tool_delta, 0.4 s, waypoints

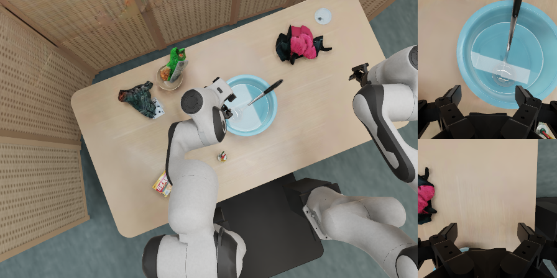R 497 1007 237, 1 100 0, 31 0 -95, 85. L 43 1143 225, 29 94 18, 64 -5 -77, 77. Camera 1329, -1 100 7, 100 1 0

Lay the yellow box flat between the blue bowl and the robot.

L398471457503474493508
